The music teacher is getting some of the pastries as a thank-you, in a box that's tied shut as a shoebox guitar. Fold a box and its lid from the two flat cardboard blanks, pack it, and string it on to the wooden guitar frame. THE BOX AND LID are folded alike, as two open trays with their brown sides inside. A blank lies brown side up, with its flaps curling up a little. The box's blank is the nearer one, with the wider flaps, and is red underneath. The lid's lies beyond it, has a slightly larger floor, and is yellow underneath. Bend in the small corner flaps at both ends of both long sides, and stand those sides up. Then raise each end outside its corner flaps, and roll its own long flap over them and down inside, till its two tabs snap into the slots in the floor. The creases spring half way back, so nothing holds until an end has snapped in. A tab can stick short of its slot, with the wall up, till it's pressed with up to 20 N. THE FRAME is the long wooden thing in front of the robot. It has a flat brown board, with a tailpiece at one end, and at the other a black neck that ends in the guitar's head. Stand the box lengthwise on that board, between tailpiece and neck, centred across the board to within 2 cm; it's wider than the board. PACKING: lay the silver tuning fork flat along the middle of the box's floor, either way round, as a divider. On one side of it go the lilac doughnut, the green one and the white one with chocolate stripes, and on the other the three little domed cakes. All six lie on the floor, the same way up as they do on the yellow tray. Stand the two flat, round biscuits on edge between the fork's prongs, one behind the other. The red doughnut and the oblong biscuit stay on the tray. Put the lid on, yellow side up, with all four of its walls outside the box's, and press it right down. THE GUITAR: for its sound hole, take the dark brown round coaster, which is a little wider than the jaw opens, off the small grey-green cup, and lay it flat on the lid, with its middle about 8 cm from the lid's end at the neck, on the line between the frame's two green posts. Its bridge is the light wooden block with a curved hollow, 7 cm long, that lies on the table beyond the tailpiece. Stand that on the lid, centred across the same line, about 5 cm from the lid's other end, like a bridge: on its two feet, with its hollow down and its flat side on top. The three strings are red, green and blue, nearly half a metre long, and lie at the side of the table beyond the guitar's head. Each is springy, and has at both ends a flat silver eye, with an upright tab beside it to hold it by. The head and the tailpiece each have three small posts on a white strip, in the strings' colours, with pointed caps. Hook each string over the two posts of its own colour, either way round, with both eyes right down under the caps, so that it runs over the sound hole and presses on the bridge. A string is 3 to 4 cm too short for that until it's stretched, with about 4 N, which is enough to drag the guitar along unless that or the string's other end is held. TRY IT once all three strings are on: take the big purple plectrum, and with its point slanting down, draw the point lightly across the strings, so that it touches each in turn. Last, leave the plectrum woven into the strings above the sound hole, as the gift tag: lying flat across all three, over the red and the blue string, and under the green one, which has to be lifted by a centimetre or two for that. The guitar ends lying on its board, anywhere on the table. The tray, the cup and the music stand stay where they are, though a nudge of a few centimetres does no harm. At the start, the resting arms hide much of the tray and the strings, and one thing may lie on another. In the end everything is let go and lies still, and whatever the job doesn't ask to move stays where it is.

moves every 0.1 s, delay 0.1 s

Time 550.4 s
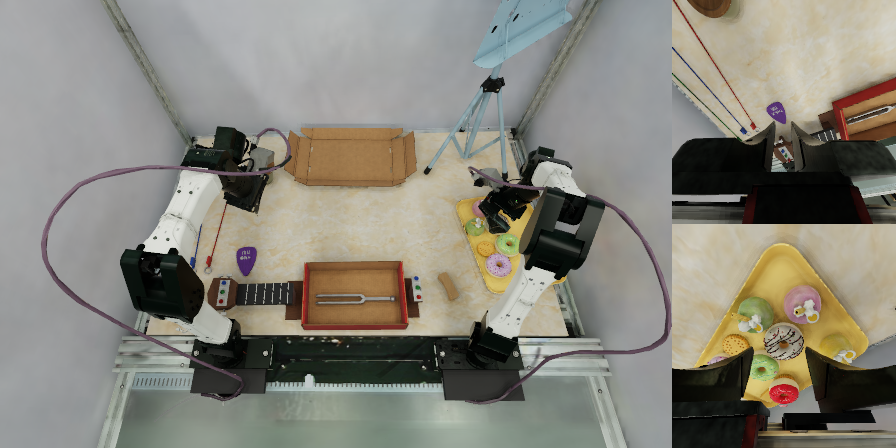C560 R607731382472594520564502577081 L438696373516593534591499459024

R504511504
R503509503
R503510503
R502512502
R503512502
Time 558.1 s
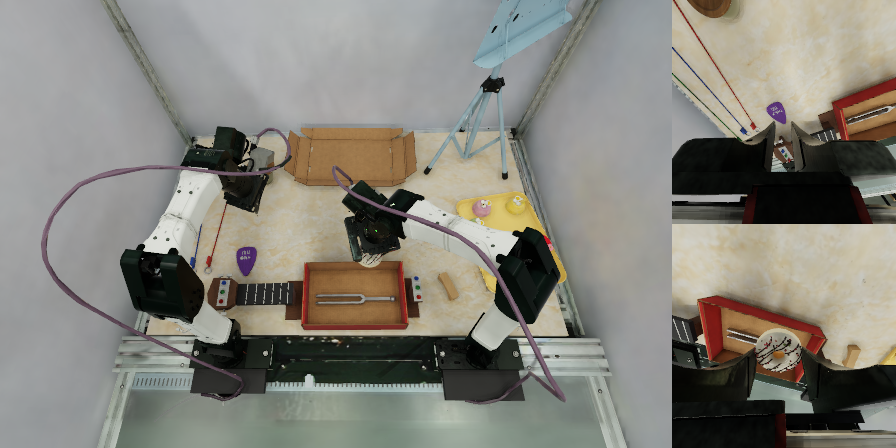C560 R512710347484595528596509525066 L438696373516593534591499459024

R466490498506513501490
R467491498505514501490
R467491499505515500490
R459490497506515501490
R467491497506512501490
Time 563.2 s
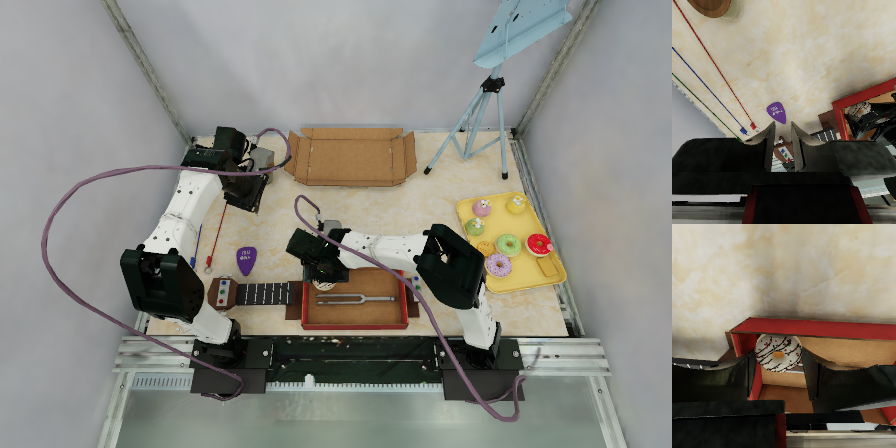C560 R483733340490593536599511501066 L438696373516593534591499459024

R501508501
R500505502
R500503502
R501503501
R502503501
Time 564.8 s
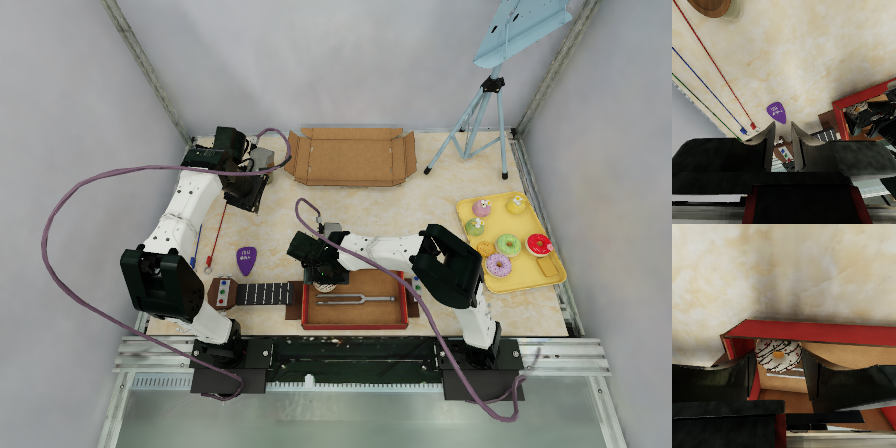C560 R483735340490593536599511501066 L438696373516593534591499459024

hold
R500500501500500500514
R500500501500500500510
R501500501500500499508
hold
hold
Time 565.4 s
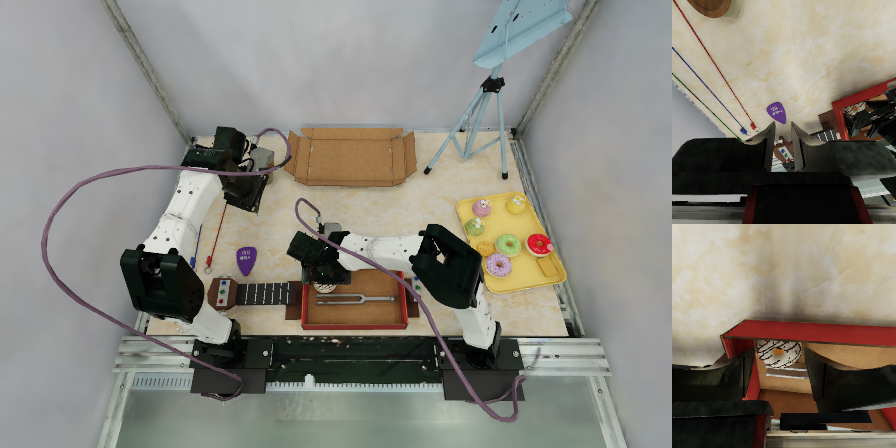C560 R483736340490593536599511501076 L438696373516593534591499459024

hold
R501484501
R503470500
R503452501
R499435502
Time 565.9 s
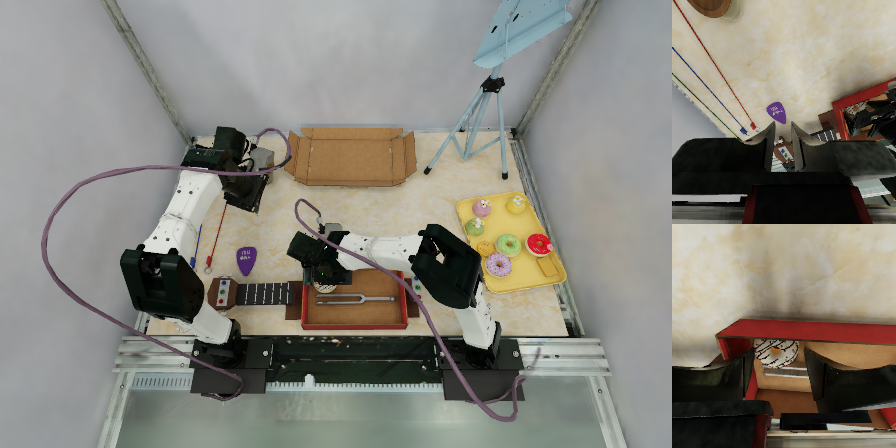C560 R485736340492593535600508501076 L438696373516593534591499459024

R505421504501501503500
R514415504501502503500
R532434504500505502500
R546456504499507500500
R555476506499509499500
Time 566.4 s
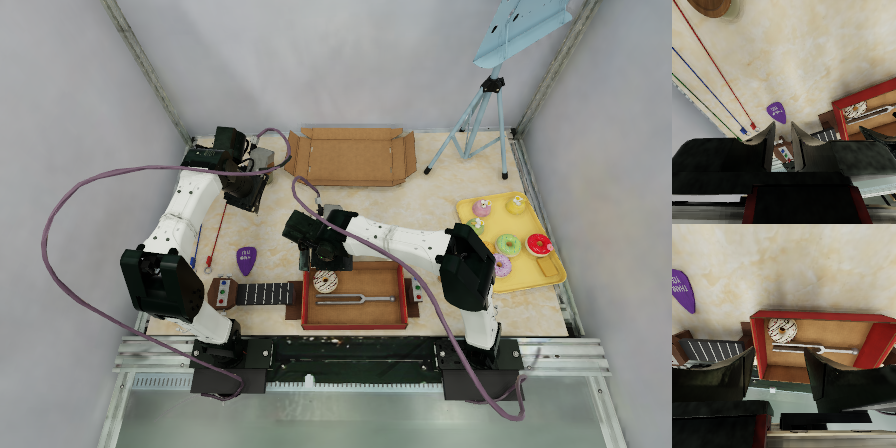C560 R486713342490593536599511499076 L438696373516593534591499459024

R543489502498507498500
R539493501499506499500
R537493503499506500500
R544493504500507501500
R532488506501506502500
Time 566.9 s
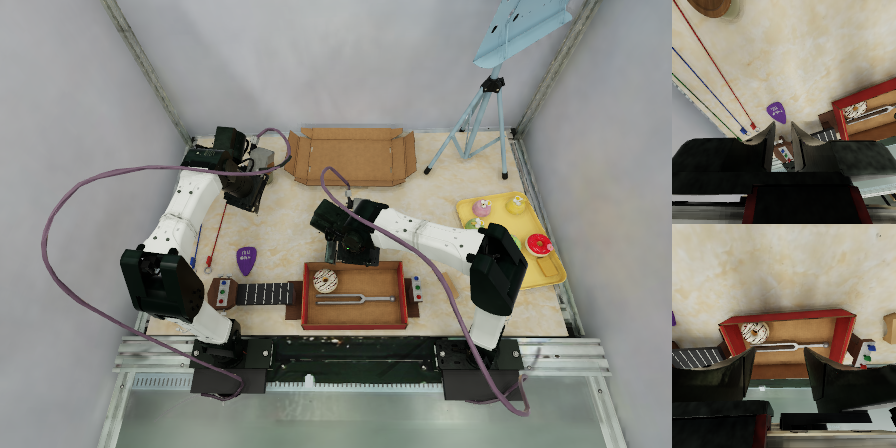C560 R503712344499594535599506489076 L438696373516593534591499459024

R533488507501506503500
R533490506501505503500
R542494504500505501500
R532492504500504502500
R530491505501504503500
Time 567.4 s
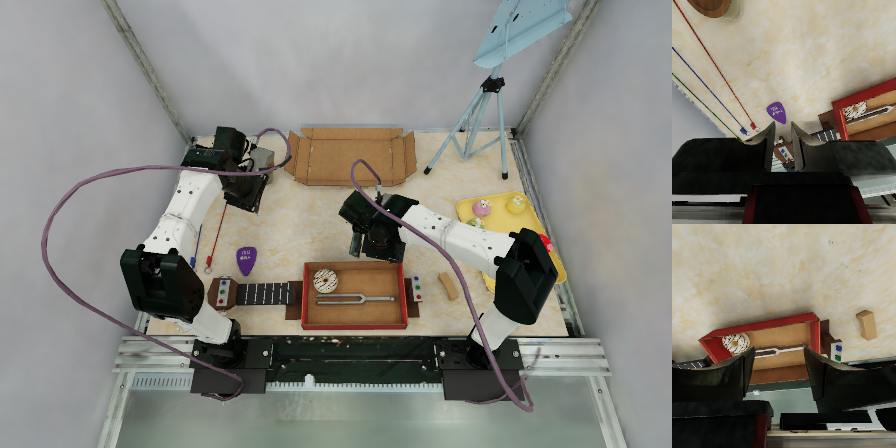C560 R519711347503594535597505478076 L438696373516593534591499459024

R532493503500503502500
R540496503500504502500
R530494503500503502500
R529493503500503503500
R529494503500503503500
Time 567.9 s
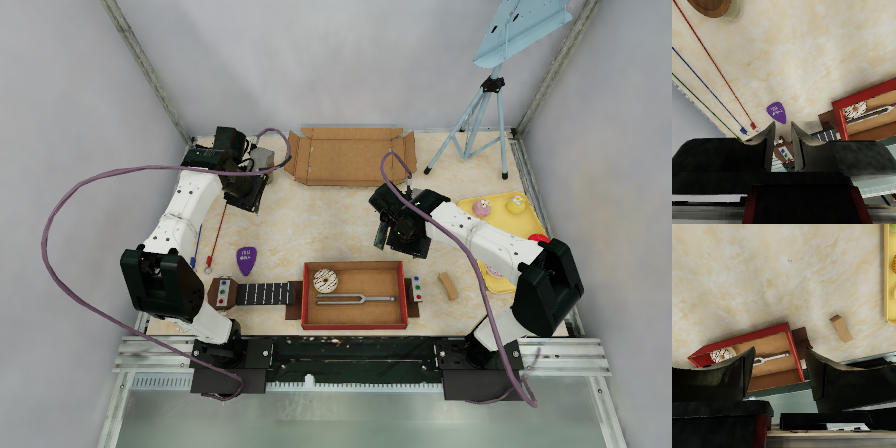C560 R533711351508593535595504469076 L438696373516593534591499459024

R538497502499504503500
R530496502499503503500
R528494502500502503500
R527495503500502503500
R535497503499503503500
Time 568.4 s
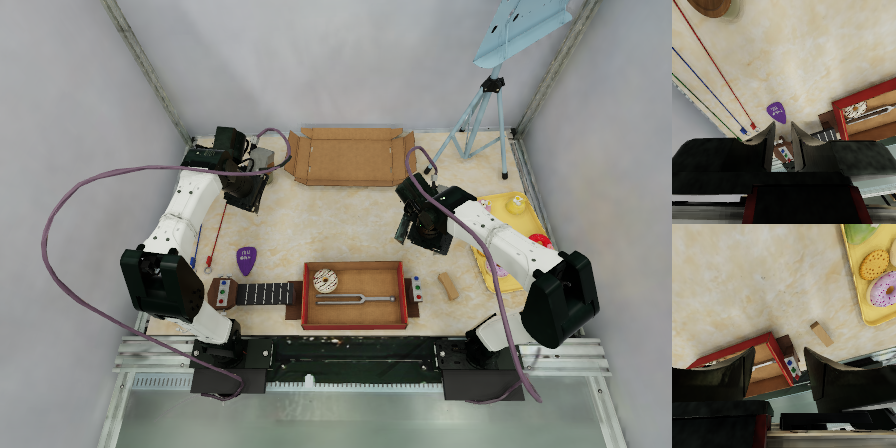C560 R547710353512593534592502461076 L438696373516593534591499459024

R527497502500503503500
R526496503501502504500
R527496503501501504500
R535497505501503504500
R527496505501502503500
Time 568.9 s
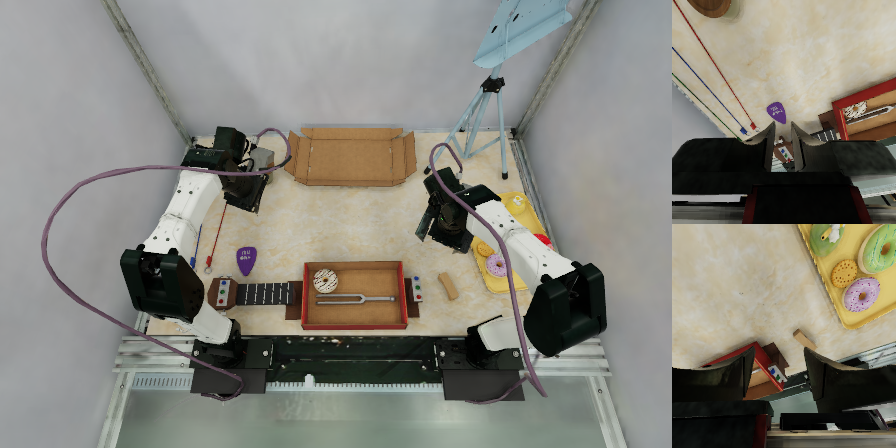C560 R561711355516594531588501453076 L438696373516593534591499459024

R524496504501500503500
R525497505501500503500
R534497507501502503500
R526497506502502503500
R524497507502501503500
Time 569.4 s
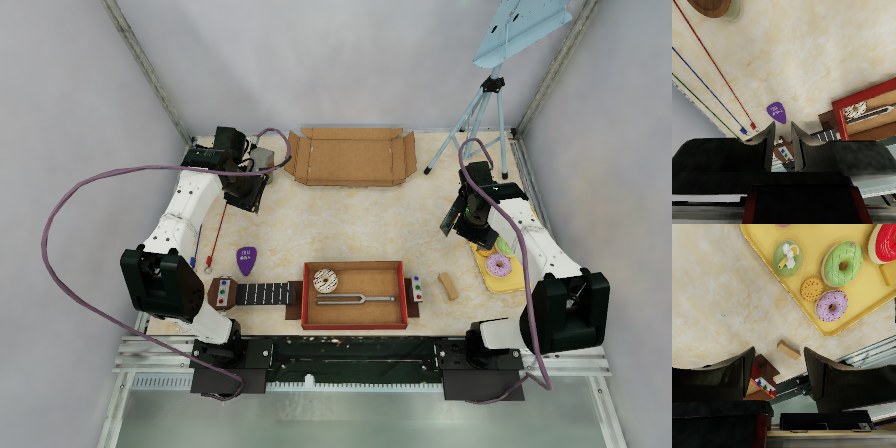C560 R577711357520594529583500444076 L438696373516593534591499459024

R525497509502500503500
R533497511502502503500
R526497510502502503500
R524495513503501503504
R526492517505501502500
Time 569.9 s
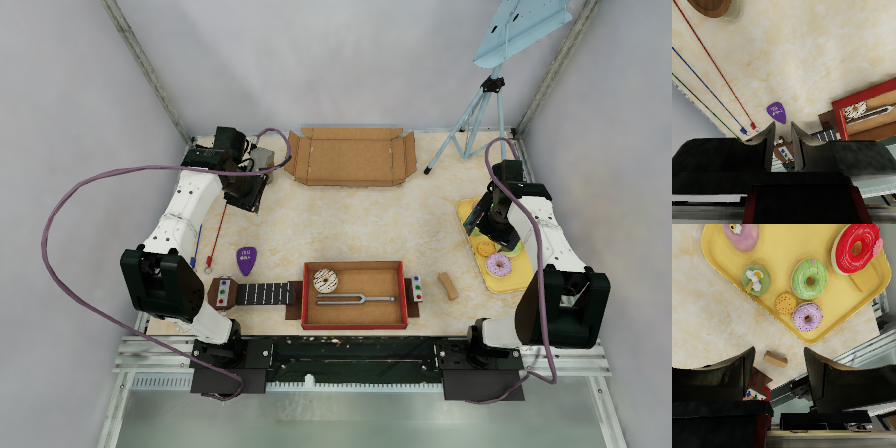C560 R590712357522594524578497437076 L438696373516593534591499459024

R535490520505502502500
R528490519506502502500
R528492519506501502500
R528495519506502501500
R533495520506503501500
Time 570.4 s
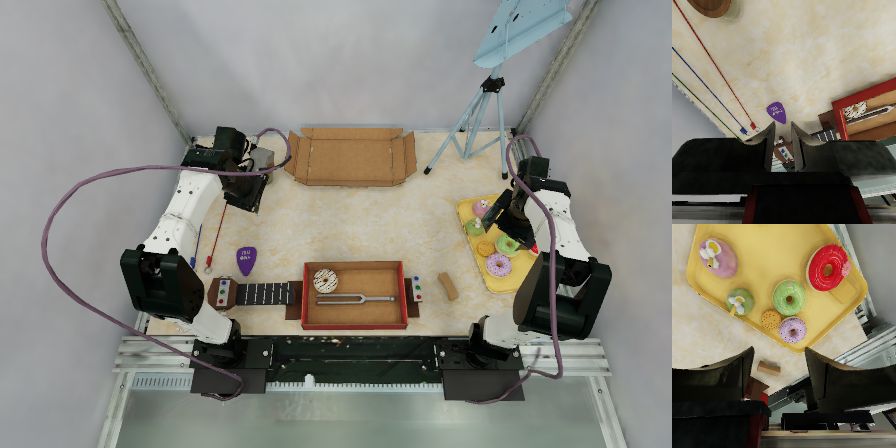C560 R603713359524595522573497432079 L438696373516593534591499459024

R529495519506503501500
R518500518506502501500
R509504517507501501500
R505508516506501501500
R505509514506501501500
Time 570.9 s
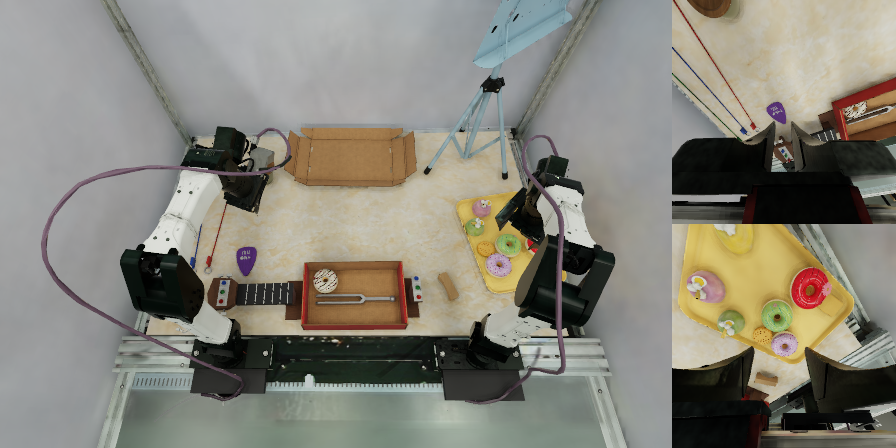C560 R612716362527594520568496427079 L438696373516593534591499459024

R503511510504502501500
R502511507504502502500
R502509506504502502500
R503508506504503501500
R503508506503503501500
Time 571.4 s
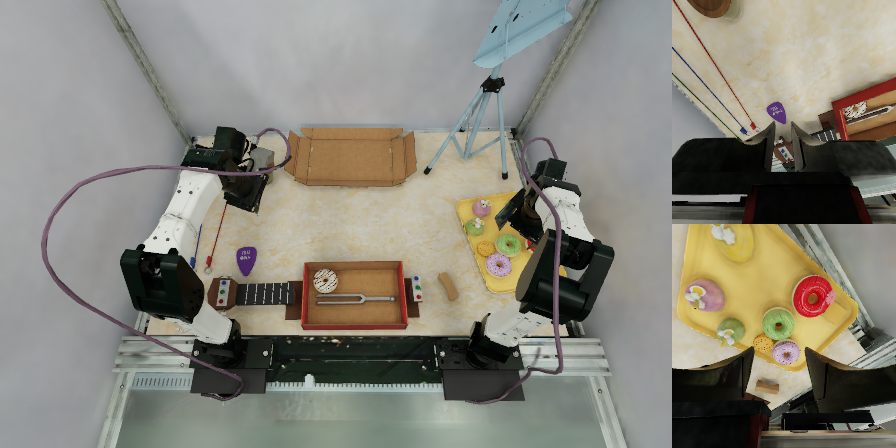C560 R614720363527594521568497426079 L438696373516593534591499459024

R502508506503503501500
R501506505503503502500
R501503504503503501500
R501501504503502501500
R500500504503502501500
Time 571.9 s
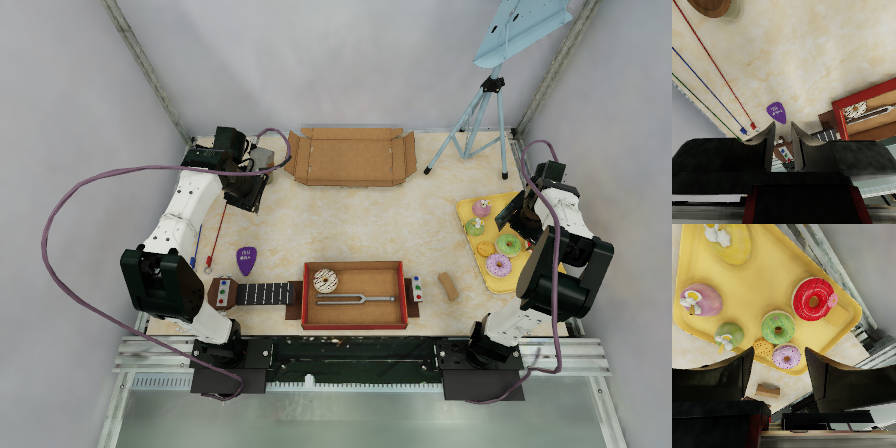C560 R614722364528594521567497425079 L438696373516593534591499459024

R499500504503502501500
R499500503503502501500
R499500503502502502500
R499500502502502502500
R499500503502501501500
R499499503502501501500
R499499503503502501500
R499499503503502501500
R499499503503501501500
R499499503502501501500
R499499503502501501500
R499499503502501501500
R499499503502501501500
R499499503502501501500
R499499503502501501500
R501508504502501501500
R502517504
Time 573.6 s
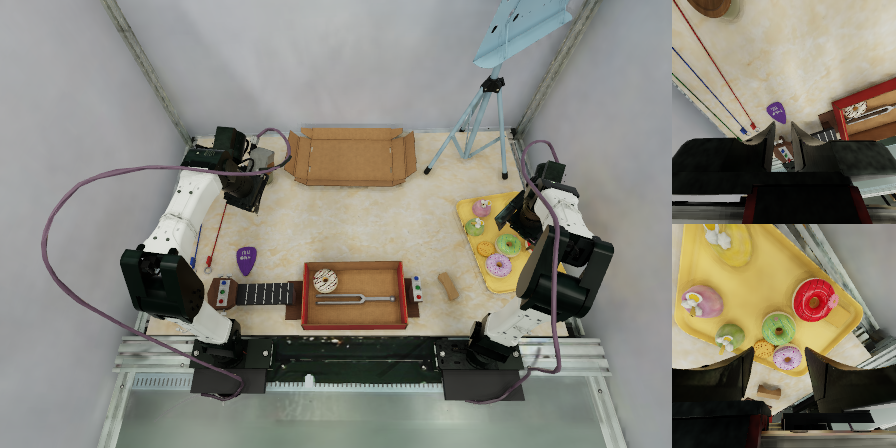C560 R615722365528594522566498425079 L438696373516593534591499459024

R502525503
R501527502
R501518504
R501513506503500501500
R501511506503500501500
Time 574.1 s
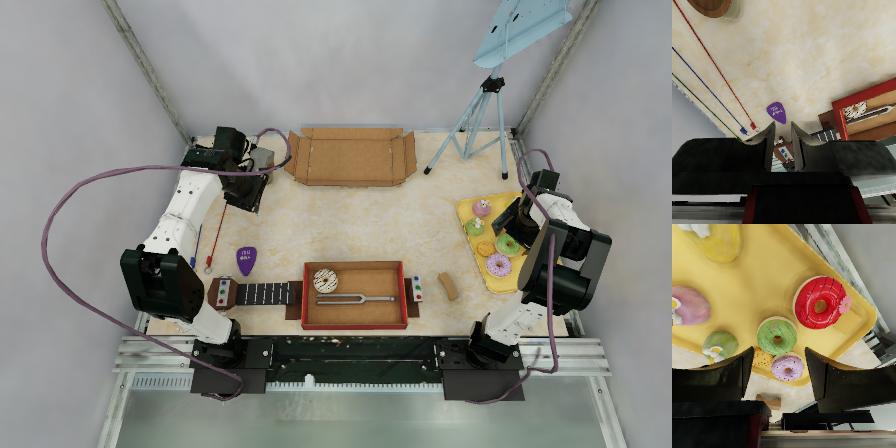C560 R615730364527594521565497424079 L438696373516593534591499459024

R500513503
R498511502
R498510502
R498509503
R498510502
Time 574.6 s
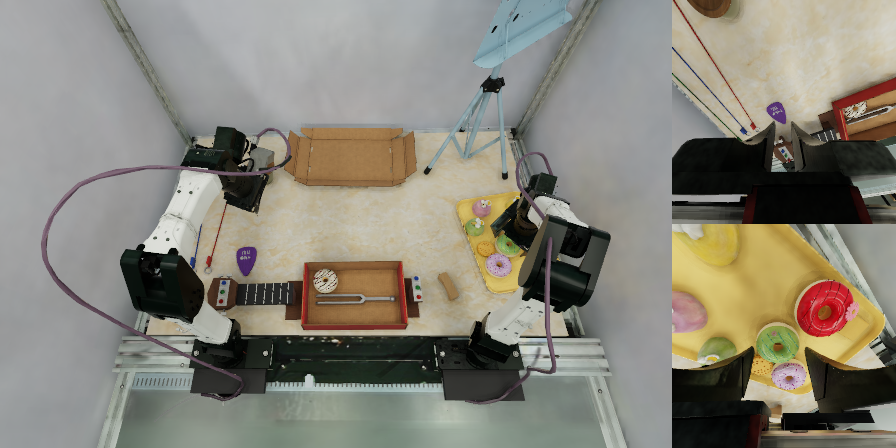C560 R616734365528594521565498424079 L438696373516593534591499459024

R498511501
R498511501
R498507502
R498504502
R498502502
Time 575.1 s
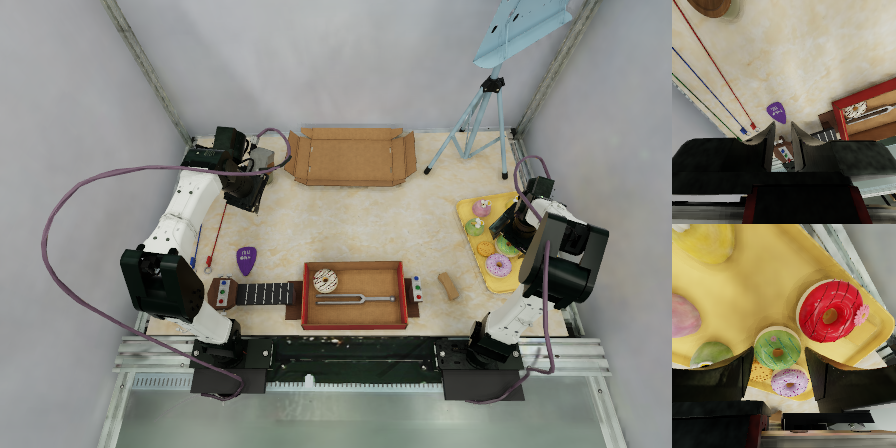C560 R616737365528594522565498424079 L438696373516593534591499459024

R498502501
R497502501
R497502500
R497502500
R497502500
R497502500
R497502500
R497502500
R497502500
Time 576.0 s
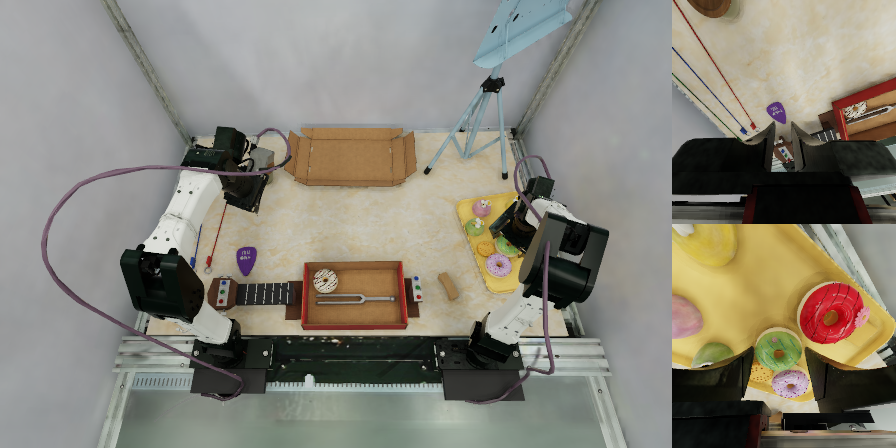C560 R616737366528593522565499424079 L438696373516593534591499459024

R498502499
hold
hold
hold
hold
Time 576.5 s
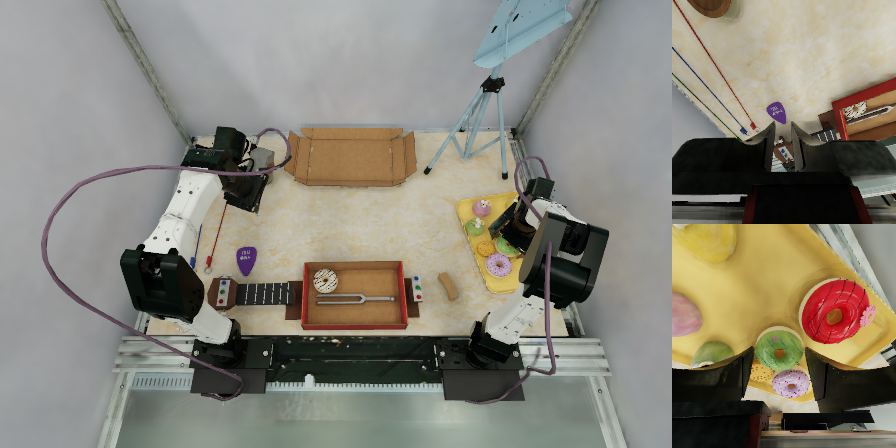C560 R615738365526594523565500424079 L438696373516593534591499459024

R500500500500500499491
R500499500500500499491
R500500500500500500492
hold
hold
hold
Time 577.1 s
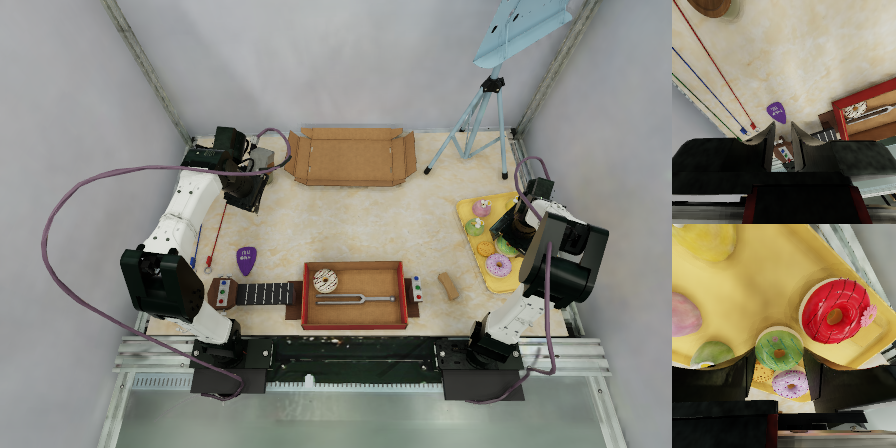C560 R615738365526594523565500424070 L438696373516593534591499459024

R500499501500500499488
R500499501500500499488
R501499501500500499491
hold
hold
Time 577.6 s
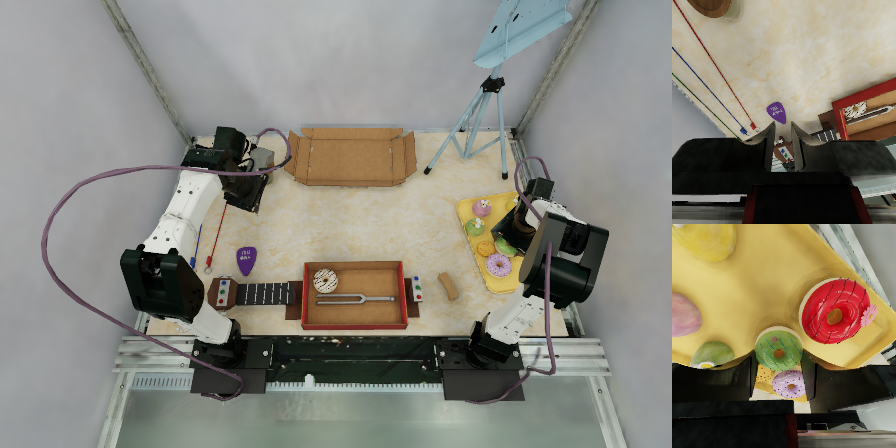C560 R615738365526594523565500424061 L438696373516593534591499459024

hold
R500476500
R500453500
R500431500
R501413502503500498500
R484419495502496498500
R465434484499491499500
R451462476495488500500
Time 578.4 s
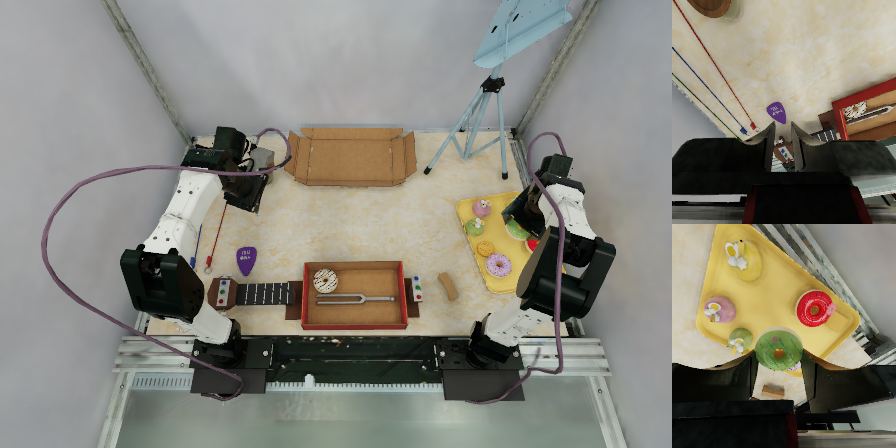C560 R615716368528592527566502425061 L438696373516593534591499459024

R446479476494486499500
R450488479496487498500
R468494481497492498500
R469496480497493497500
R469495482498493496500
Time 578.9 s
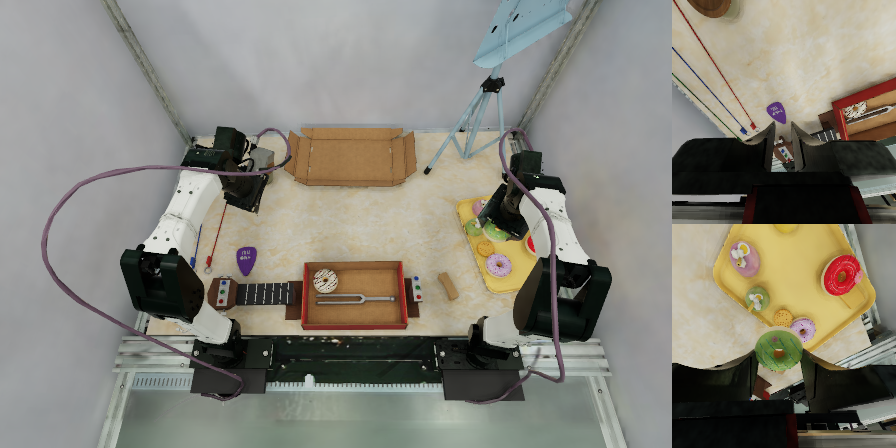C560 R596709362522593528578500438061 L438696373516593534591499459024

R459496482498490496500
R469495485499492497500
R471495484499493497500
R471496483499493496500
R463497481499491495500
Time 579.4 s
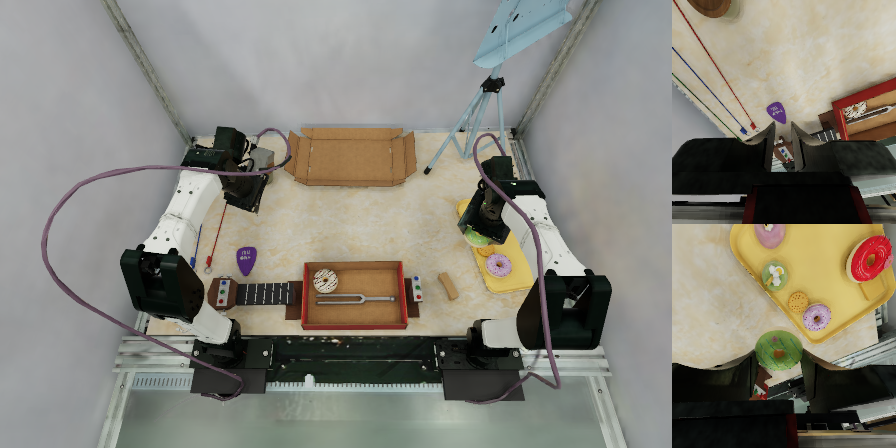C560 R583709359519594530585499448061 L438696373516593534591499459024

R470496484499492496500
R473496484499494496500
R474496484499494496500
R465496482499491495500
R473496485500493496500
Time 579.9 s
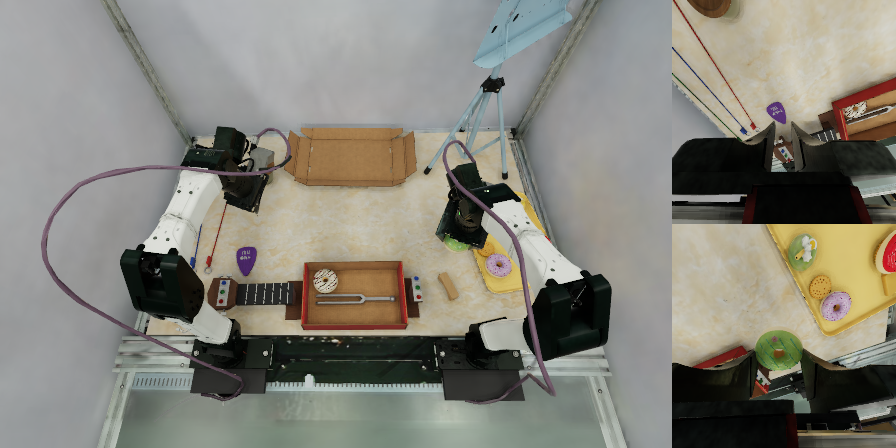C560 R570709355517594531591497458061 L438696373516593534591499459024

R475496485500494496500
R475496486500494496500
R466495485500491495500
R473495488500493496500
R473494491501494496500
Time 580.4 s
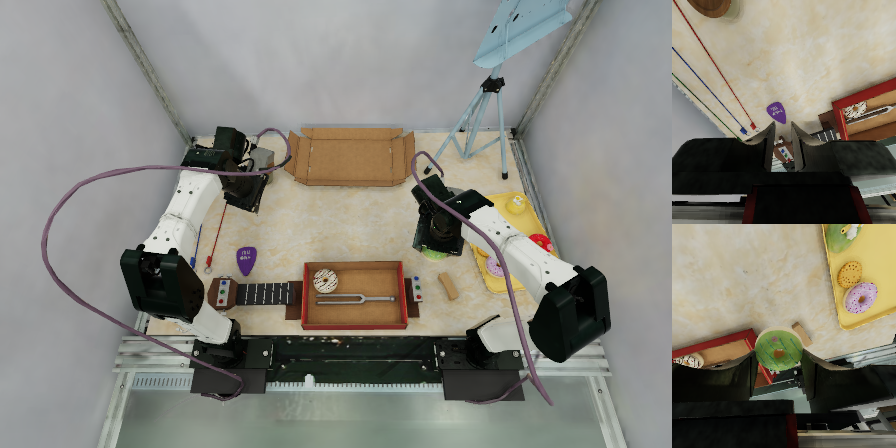C560 R553710349513594532596495474061 L438696373516593534591499459024

R472491494502494496500
R463490492503491496500
R471490494502492497500
R473491494502493497500
R472490494502493496500
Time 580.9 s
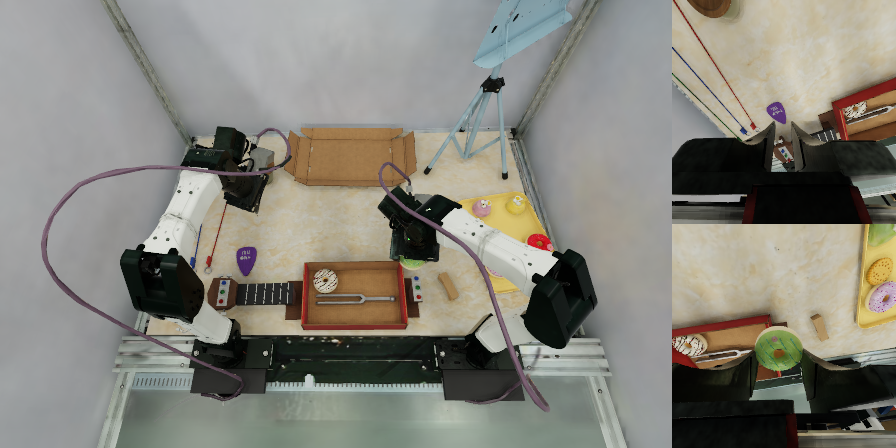C560 R540710344511594532599493485061 L438696373516593534591499459024

R462490492503490496500
R470491493503492497500
R477500495503494497500
R483505497503495497500
R480509498503494497500
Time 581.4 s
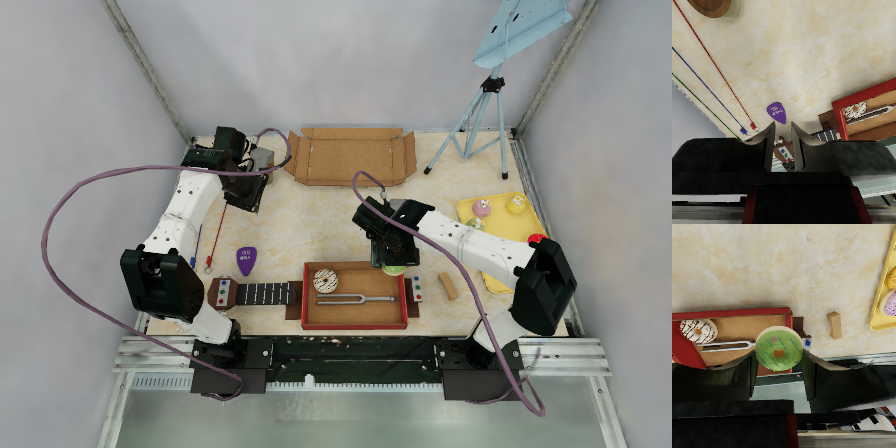C560 R528711341509594533600492496061 L438696373516593534591499459024

R481507499503495498500
R488507502504497499500
R494506504504499500500
R497507504504499499500
R500510502503499498500
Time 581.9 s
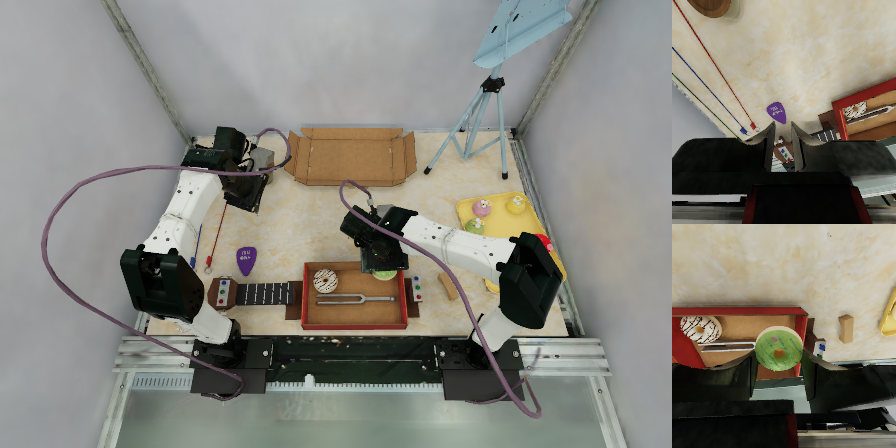C560 R522716340508594533600491501061 L438696373516593534591499459024

R502511501503499497500
R502510500503499497500
R502509500503499497500
R501508501503499497500
R502506501502499497500
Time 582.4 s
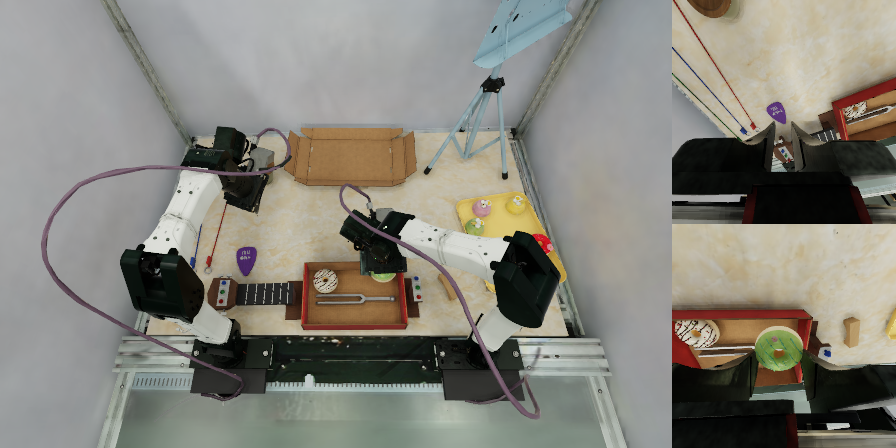C560 R522720340508594534600492501061 L438696373516593534591499459024

R502504500502499497500
R503501500502499497500
R504500500502499497500
R504500499502499497500
R504500499502499497500
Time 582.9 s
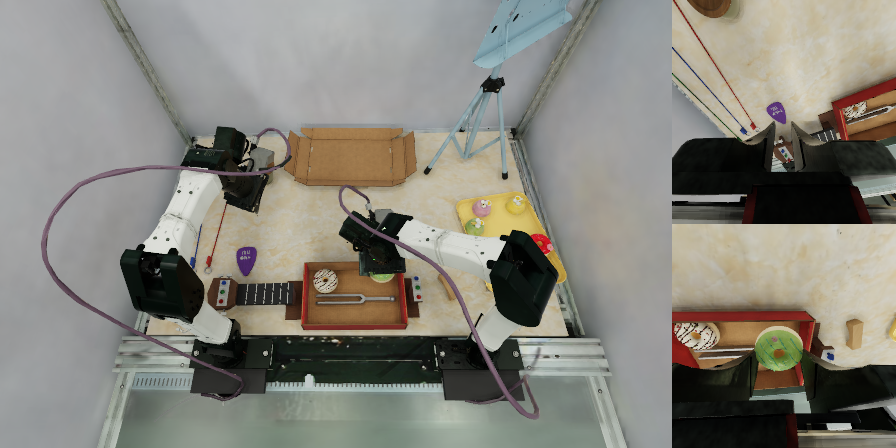C560 R521721341507594534600492501061 L438696373516593534591499459024

R504500499502499497500
R504500499502499497500
R504499499502499497500
R505499499502499497500
R505499499502499497500
R505499499502499497500
R504499499502499497500
R504499499502499497500
R504499499502499497500
R504499499502499497500
R503506500
R501513501
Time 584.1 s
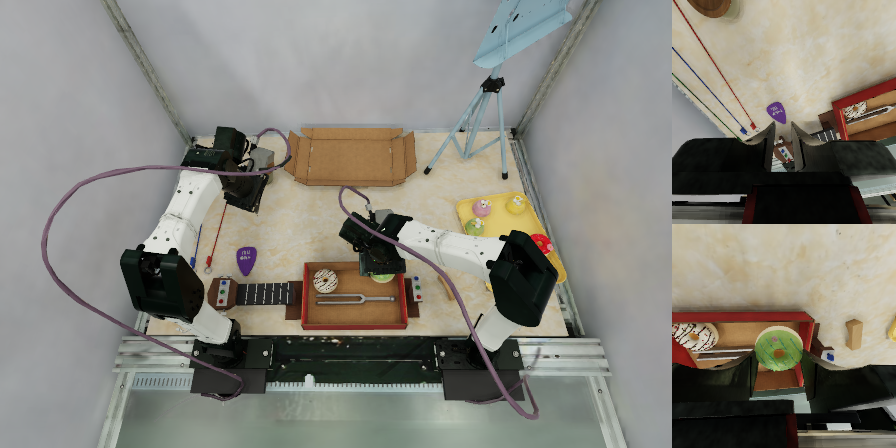C560 R522721341508594534600491501060 L438696373516593534591499459024

R501520501
R500523501
R500522501
R499518502
R499515503
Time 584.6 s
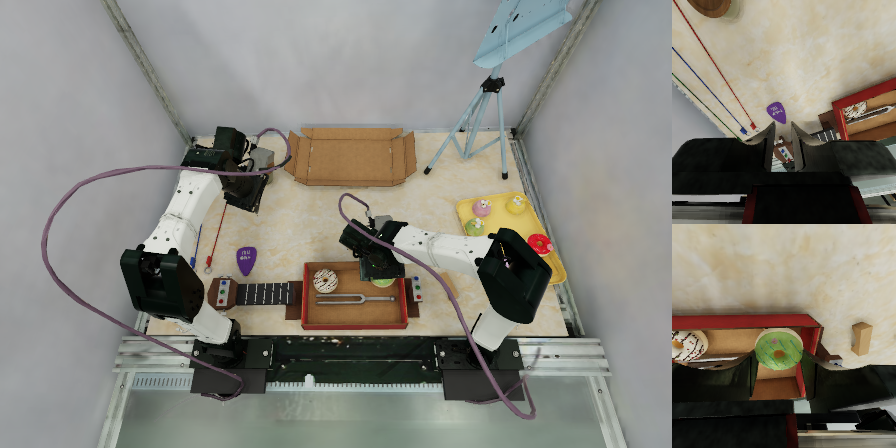C560 R522729340509594534599490501060 L438696373516593534591499459024

R499509503
R499507503
R500507502
R500509502
R501510501
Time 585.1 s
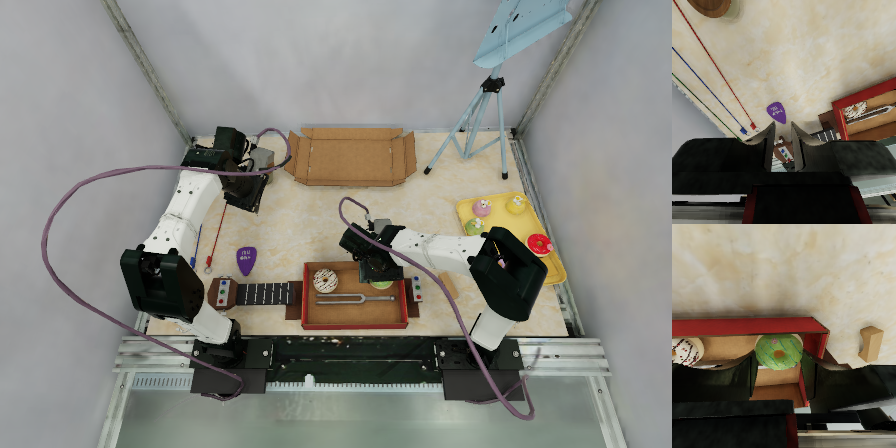C560 R522733340509594534600491501060 L438696373516593534591499459024

R501510502
R501507501
R501503501
R502501501
R502500501
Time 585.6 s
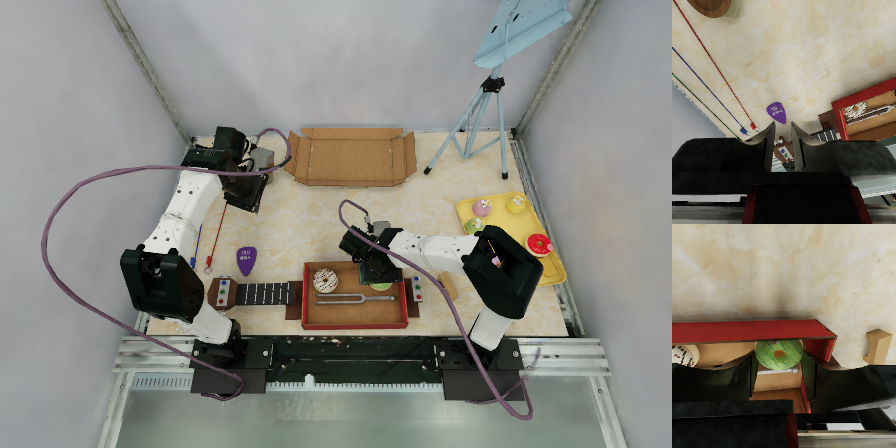C560 R522736340508594534600491501060 L438696373516593534591499459024

R502500501
R502500501
R502500501
R502500501
R502500501
R502500501
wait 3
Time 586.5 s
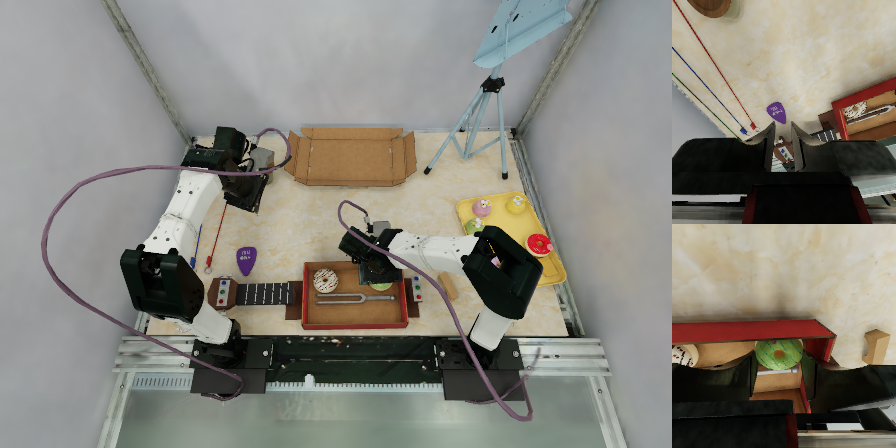C560 R522736341509593536599490501060 L438696373516593534591499459024

hold
hold
hold
R500500500499500500515
R500500499499500500515
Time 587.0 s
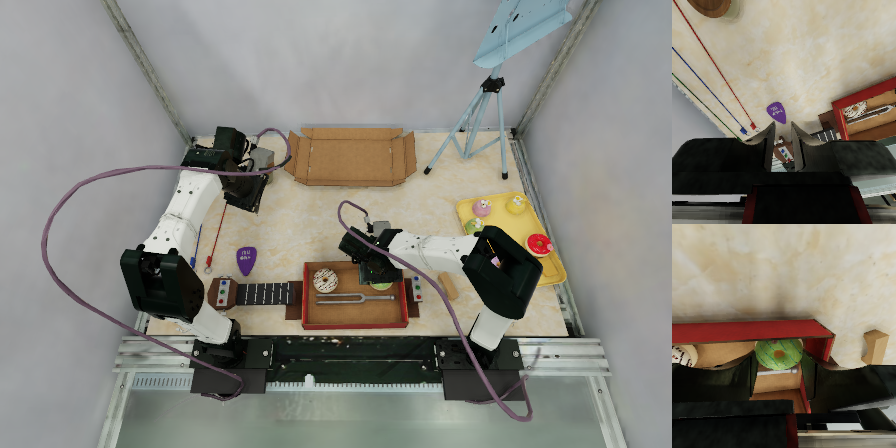C560 R522736341510593536599489501062 L438696373516593534591499459024

R500500499499500500512
hold
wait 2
R498485499
R497470499
R496450500
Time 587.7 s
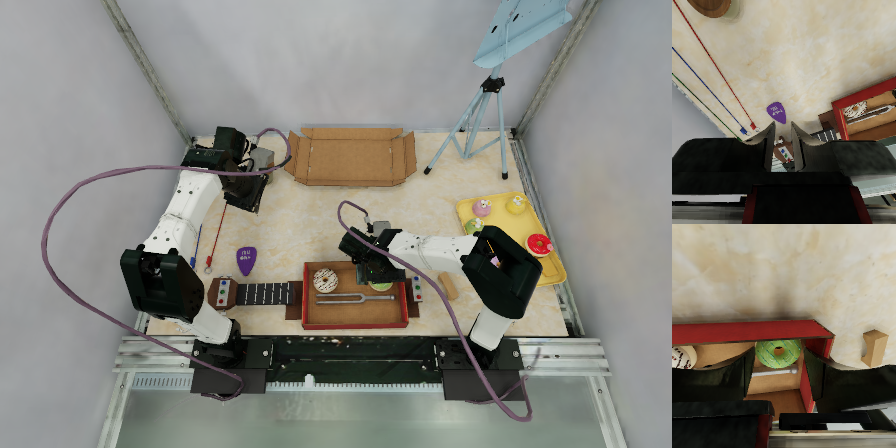C560 R522735341511593536599488501075 L438696373516593534591499459024

R496433500
R509426500501498503500
R525426498500495503500
R542449497499491501500
R550469500497488500500
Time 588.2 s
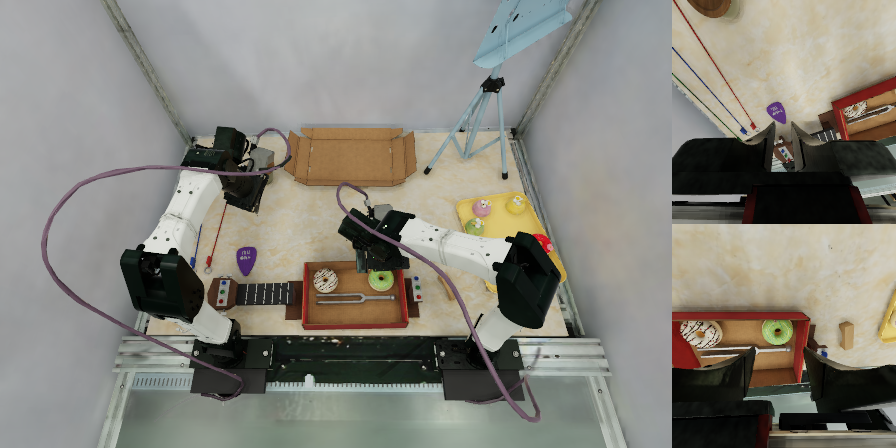C560 R523715342508592538599490503075 L438696373516593534591499459024

R551486501496486501500
R538498496495486500500
R533500496496484502500
R531499500497483504500
R536498502498482505500
